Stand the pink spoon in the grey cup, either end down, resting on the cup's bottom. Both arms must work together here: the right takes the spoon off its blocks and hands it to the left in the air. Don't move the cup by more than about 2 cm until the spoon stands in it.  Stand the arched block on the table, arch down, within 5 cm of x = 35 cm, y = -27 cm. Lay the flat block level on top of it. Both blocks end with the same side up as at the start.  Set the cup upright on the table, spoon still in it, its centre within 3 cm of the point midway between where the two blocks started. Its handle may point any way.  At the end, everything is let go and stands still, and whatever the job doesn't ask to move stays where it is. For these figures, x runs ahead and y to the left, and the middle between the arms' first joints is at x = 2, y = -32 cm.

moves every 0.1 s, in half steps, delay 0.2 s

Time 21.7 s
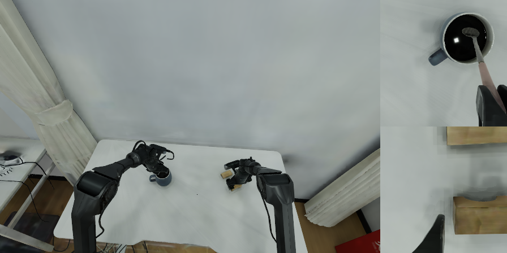C548 R565756368496600504592502539084 L462721369507598517593499464012

R494520513 L493560502
R493510512 L494546501
R493500512 L493536502
R493494512504500501460 L492522501
R496494512504500501460 L493512499
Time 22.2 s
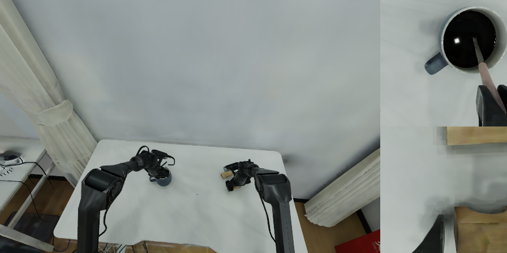C548 R565761368496600504592502539084 L462731369507598517593500463012

R496494512504500501474 L493506499
R494494511503500500485 L493506499
R494494508503500500485 L493506499
R497494508502502501485 L493506499
R498496503 L493504499500496500534
